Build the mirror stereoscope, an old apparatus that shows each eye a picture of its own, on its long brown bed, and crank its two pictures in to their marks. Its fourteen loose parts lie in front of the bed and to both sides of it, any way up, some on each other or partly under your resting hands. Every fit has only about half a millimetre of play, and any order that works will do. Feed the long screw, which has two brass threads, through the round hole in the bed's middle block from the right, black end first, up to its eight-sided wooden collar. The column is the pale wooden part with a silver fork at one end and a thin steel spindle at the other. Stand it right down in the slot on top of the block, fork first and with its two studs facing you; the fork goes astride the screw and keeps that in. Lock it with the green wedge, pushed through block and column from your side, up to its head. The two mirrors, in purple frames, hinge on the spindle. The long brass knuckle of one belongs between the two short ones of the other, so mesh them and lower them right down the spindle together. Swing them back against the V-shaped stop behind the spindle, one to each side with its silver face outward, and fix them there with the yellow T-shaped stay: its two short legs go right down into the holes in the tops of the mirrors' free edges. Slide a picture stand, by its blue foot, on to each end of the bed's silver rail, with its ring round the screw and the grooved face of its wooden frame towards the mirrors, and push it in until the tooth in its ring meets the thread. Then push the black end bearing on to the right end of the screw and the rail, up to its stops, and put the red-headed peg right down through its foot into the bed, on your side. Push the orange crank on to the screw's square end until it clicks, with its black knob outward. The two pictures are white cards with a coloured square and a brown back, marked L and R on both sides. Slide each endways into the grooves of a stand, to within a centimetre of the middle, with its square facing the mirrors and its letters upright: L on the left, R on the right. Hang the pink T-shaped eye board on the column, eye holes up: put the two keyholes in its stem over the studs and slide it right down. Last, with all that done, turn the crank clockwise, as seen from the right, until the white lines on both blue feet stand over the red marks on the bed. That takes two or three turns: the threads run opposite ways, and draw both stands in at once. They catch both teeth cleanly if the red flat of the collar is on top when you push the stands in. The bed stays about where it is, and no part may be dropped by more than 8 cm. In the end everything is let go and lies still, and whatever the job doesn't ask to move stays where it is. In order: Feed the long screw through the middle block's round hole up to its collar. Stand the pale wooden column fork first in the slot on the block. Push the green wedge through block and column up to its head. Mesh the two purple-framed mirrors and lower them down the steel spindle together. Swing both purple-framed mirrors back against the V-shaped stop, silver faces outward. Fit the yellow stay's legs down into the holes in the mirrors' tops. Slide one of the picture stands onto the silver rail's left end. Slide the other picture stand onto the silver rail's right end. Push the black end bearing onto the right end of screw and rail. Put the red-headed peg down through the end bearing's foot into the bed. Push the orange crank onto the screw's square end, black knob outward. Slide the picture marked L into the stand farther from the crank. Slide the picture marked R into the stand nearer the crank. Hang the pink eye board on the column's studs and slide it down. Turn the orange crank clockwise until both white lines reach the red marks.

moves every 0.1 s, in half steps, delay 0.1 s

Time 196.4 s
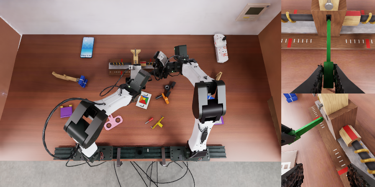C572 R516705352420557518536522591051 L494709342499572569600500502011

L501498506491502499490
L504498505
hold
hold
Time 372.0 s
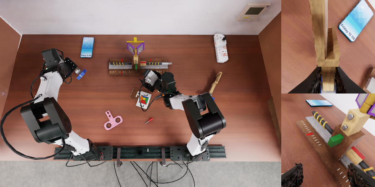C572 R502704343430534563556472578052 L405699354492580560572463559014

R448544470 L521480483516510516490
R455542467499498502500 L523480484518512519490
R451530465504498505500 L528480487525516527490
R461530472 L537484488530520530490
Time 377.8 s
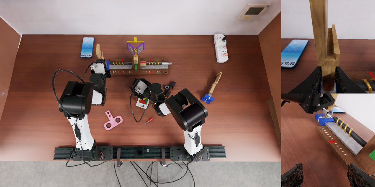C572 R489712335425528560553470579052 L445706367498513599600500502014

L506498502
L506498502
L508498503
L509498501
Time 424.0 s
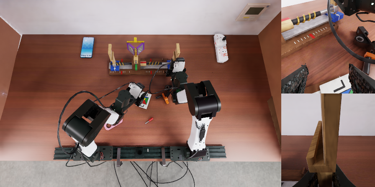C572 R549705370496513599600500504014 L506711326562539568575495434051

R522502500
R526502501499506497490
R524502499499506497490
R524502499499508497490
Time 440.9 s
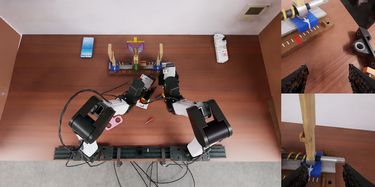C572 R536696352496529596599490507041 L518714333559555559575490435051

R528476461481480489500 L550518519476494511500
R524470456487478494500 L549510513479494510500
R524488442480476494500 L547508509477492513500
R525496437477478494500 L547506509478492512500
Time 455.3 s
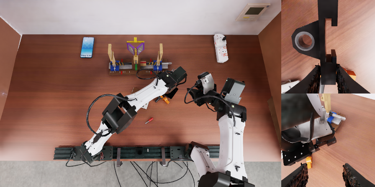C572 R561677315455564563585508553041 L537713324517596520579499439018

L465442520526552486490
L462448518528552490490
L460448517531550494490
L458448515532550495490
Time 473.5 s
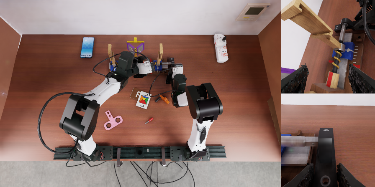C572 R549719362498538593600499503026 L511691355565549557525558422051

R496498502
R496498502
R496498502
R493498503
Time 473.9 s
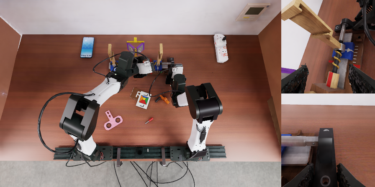C572 R549719361498538593600499502026 L511691355565549557525558422051

R493498503
R493498503
R496498502
R496498502
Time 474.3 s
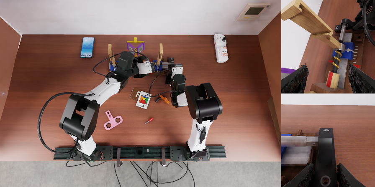C572 R549719361499538593600499502026 L511691355565549557525558422051

R496498502
R496498502
R496498502
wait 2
R500498500
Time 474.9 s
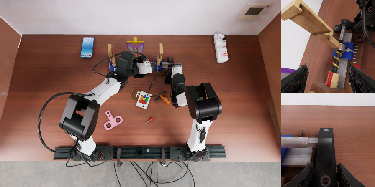C572 R548719362498538593600499502026 L511691355565549557525558422051

R502498501
hold
R500498500
hold
R498498499
hold
R497498501
R496498499
R494498501
R494498501
R496498499
R496498499
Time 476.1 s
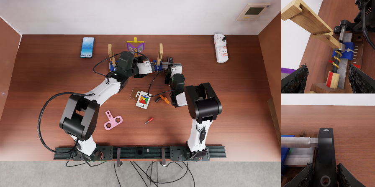C572 R548719362498538592600499503026 L511691355565549557525558422051

R496498499
hold
R497498501
R497498501
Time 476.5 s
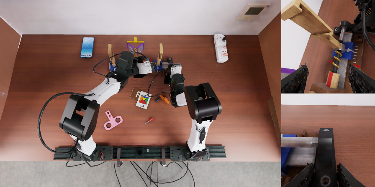C572 R547719362497538592600499503026 L511691355565549557525558422051

R497500501
R498500499
R498500499
hold
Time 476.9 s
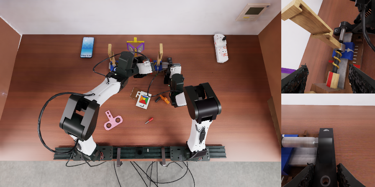C572 R546719362497538592600499504026 L511691355565549557525558422051

R500500500
R500500500
R500500500
R497500501
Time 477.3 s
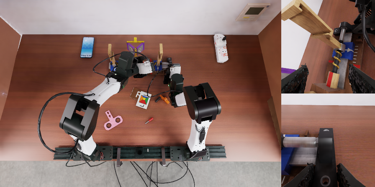C572 R546719362497538592600499503026 L511691355565549557525558422051

hold
R497500501
R497500501
R494500501
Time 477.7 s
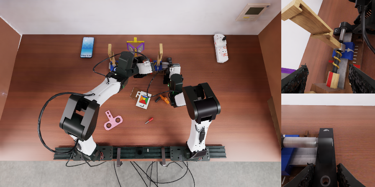C572 R546719362498538593600499502026 L511691355565549557525558422051

R494500501
R494500501
R493500500
R490500501
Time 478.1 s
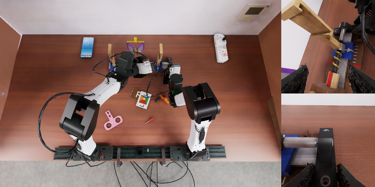C572 R546719362499538593600499502026 L511691355565549557525558422051

R490500501
R488498499
R487498498
R486498500499496502490
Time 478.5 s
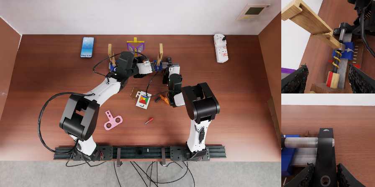C572 R545719362500538593600498501026 L511691355565549557525558422051

R484498499
R479498498501494503490
R478498497
R479498498
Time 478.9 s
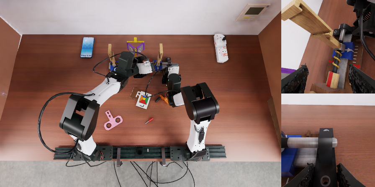C572 R544719362500538592600498501026 L511691355565549557525558422051

R475498498
R471498497501494503490
R471498497501494503490
R468496498501492503490
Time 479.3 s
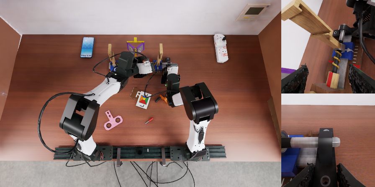C572 R543719362501538592600498500026 L511691355565549557525558422051

R471496497501492503490
R473496497501492503490
R471496497501492503490
R468494498501490503490
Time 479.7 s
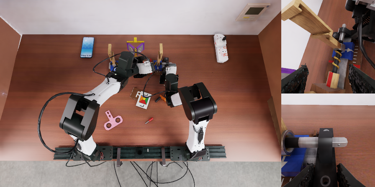C572 R541719362500538592600499501026 L511691355565549557525558422051

R466494497501488503490
R469494496502488501490
R462492496502486504490
R462492496502486504490
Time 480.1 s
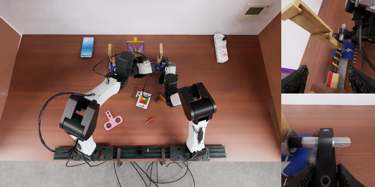C572 R540719362500538592600499501026 L511691355565549557525558422051

R457492496502482504490
R451490494502480504490
R451490494502480504490
R447490493502478504490
R500500500500500500490
hold
hold
R496498499
R496500499
R500500500
R500500500500500500490
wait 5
R500500500500500500514
R500500500500500500508
R500500500500500500506
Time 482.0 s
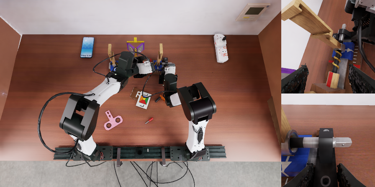C572 R539719362500538592600499501031 L511691355565549557525558422051

R506502499
R506502499
R506502499
R506502499
R503492481
R501482462502502501500
R503482463
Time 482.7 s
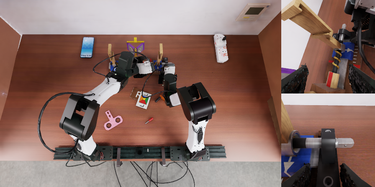C572 R539719361499538592600499501034 L511691355565549557525558422051

R503472459
R505470460
R504472457
R504476465
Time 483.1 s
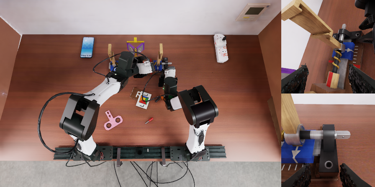C572 R539717356499538592600499502034 L511691355565549557525558422051

R507480468
R510484471
R510484471
R510484471
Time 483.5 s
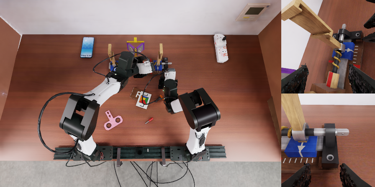C572 R538716352498538592600499502034 L511691355565549557525558422051

R510484471501504498500
R508484474
R509486479
R508490484
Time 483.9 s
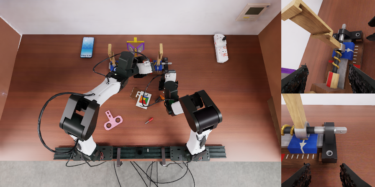C572 R538714350498538592600499502034 L511691355565549557525558422051

R510492485
R510494485
R510494485
R509492487
R507492490
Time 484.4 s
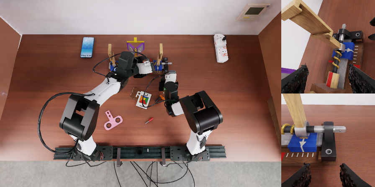C572 R539714349499538592600499502034 L511691355565549557525558422051

R503494495
R503502495
hold
hold
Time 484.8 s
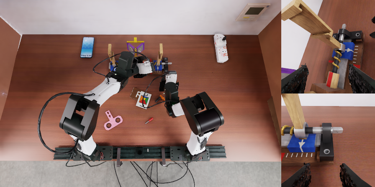C572 R540713348500538593600499500034 L511691355565549557525558422051

hold
hold
R497496505495502504527 L470492494496494499500
R493492510491504511527 L442484490489488498500
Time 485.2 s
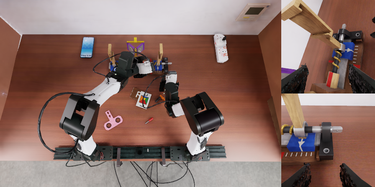C572 R540714348500539592600498500041 L511691355565550557525557422051

R489484517491504513512 L430476487489486498500
R482474519492506519500 L413460485487480494500
R481476514486506522500 L413456478484478492500
R480478508484506523500 L421462474482480491500
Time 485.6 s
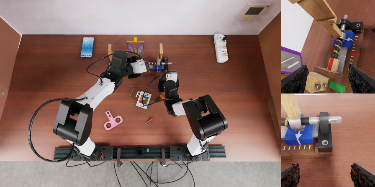C572 R540716346502549587600501497060 L501688353560555558529553420051

R482474502482510527500 L424460473482478488500
R484472494478514529500 L423462468478478486500
R486470500486512524500 L443472474483482486500
R486462500492514523500 L443472469484482487500
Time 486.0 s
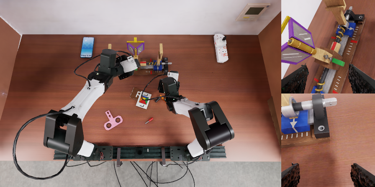C572 R540716341504564577599508489060 L489682349555558560540544420051

R491468489487516520500 L440480457480480487500
R493468481485516519500 L430478453480478487500
R493466481487518520500 L428472449481476485500
R492470476484520521500 L430476443481476485500
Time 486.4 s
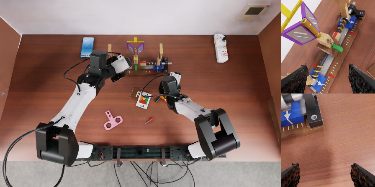C572 R541715335506573568597511479060 L479678344551562560550535421051

R491474474482520519500 L435484442481476485500
R482476476483520522500 L434490444481476485500
R474476478484518523500 L431496444481476482500
R471478478486516524500 L432500447481478482500
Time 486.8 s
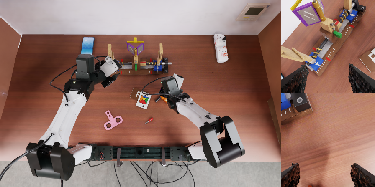C572 R543714326509583555594512467060 L468675335546566560561526425051

R463480480486516529500 L430504453482480483500
R456482480484516530500 L428508457485482483500
R452482482484514530500 L430512458485482483500
R448482480482514531500 L431514456488484482500
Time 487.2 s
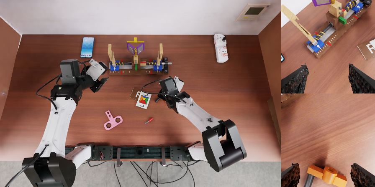C572 R539714319505590544589515457060 L455675329542569560572515432051

R446482476480516530500 L432512457491486482500
R446482476481516528500 L436512459492488483500
R448480473481516528500 L439510454496488481500
R451480469478518526500 L440508450497488479500
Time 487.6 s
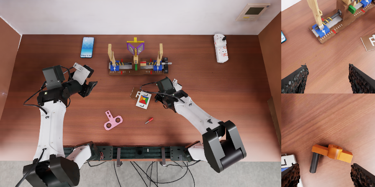C572 R534714312499595532584518449060 L441676323540570560581504441051

R452478471479518524500 L445506449500488478500
R448474463475520527500 L452500453503488478500
R446472452469524525500 L459500453504488479500
R444466443466528525500 L479498467506494484500
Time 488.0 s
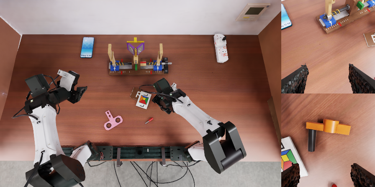C572 R530713303494598517577516438060 L430677316539568562587495451051

R445464446467530524500 L499498480507500490500
R457470467477524520500 L509498489506504492500
R461470472479522517500 L509502489503502492500
R466470472478520514500 L507502490502502494500
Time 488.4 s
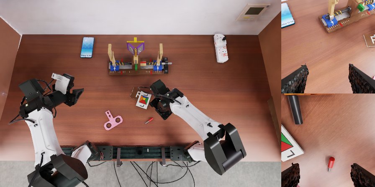C572 R525710294488599501568509427060 L427677314540565564588493453051

R466470472479518513500 L507504490502502494500
R469474482485516512500 L504502493
R472484488489512509500 L505500496
R476492493492508509500
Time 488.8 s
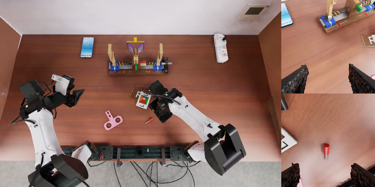C572 R522708288485599493561503421060 L428677313542564565587491452051

R477498494493506507500
R480504494493504507500
R483508493492504504500
R484514492491504503500
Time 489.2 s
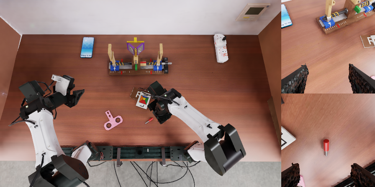C572 R521708287484598491559503419060 L429677313542563565587491452051

R488514489491502503500
R492514490492502502500
R495514489490500501500
R497514491491500499500
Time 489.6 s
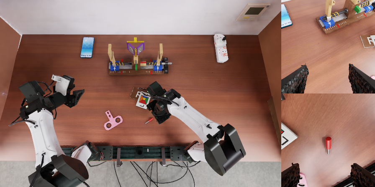C572 R519708287482598491557503418060 L429677313542563565587491452051

R497514491491500499500
R497514491491500499500
R497510493493500500500
R498506496
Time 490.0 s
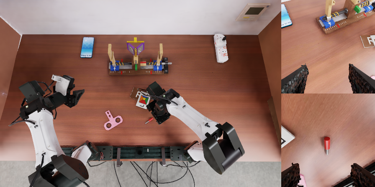C572 R519709287482598489557501418060 L429677313542563565587491452051

hold
hold
hold
hold
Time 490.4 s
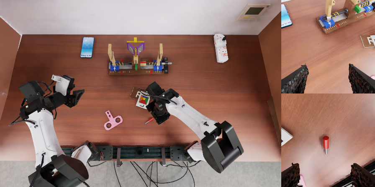C572 R519710286482598488557500418060 L429677313542563565587491452051

hold
R498522499
R495544497
R497538493
R499536490
R495534497
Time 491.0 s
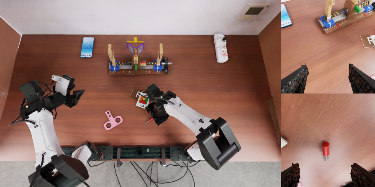C572 R518715286482598488558500418060 L429677313542563565587491452051

R496536495
R498532492
R497524493
R496520495
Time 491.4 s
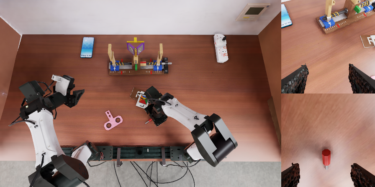C572 R517721285482598488558501418060 L429677313542563565587491452051

R498518496
R499514497
R498514496
R498516496
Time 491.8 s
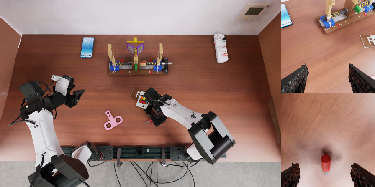C572 R517724285482598488557500418060 L428677313542564565587491452051

R498516496
R501510496
R499504497
hold
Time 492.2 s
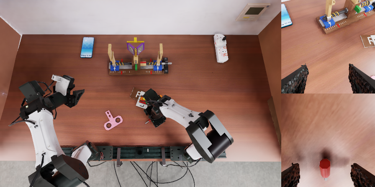C572 R517726285482598487557500418060 L428677313542564565587491452051

hold
R500500500500500500460
R500500500500500500460
R500500500500500500462
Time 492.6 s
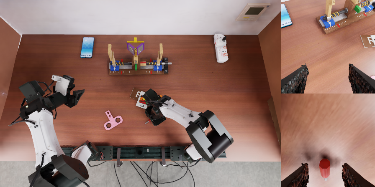C572 R517726285482598487557500418030 L428677313542564565587491452051

R500500500500500500480
R500500500500500500491
R500500500500500500491
R500500500500500500491
R493460510505500503491
R488418518510500507491
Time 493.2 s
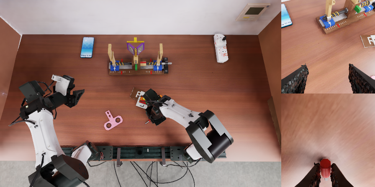C572 R517726284482598487557499418011 L428677313542564565587491452051

R490410515508500506491
R485416519507500507491
R489448512504500505491
R489468512504500505491
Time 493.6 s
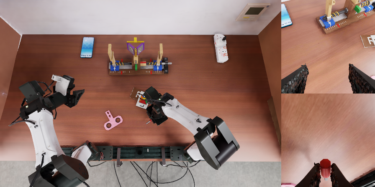C572 R518717283484598485557497418011 L428677313542564565587491452051

R486472517507500507491
R486472517508500506491
R486472517508500506491
R486472517508500506491
R488478514507500507491
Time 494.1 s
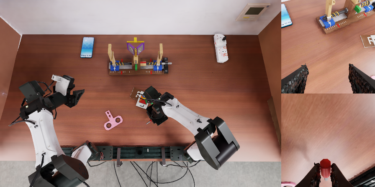C572 R517716283484598485557497418011 L428677313542564565587491452051

R494486508505500503491
R498494503
hold
hold
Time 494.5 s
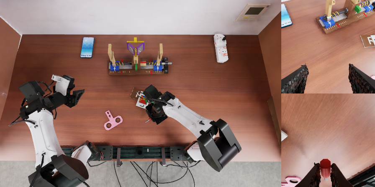C572 R516713285482598488557500418011 L428677313542564565587491452051

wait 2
R509508501507494497491 L510520521496500499500
R517516504513488492491 L519538544491502496500
R525520502515484488491 L523548549486502493500
R531524504519482486491 L533554551485500490500
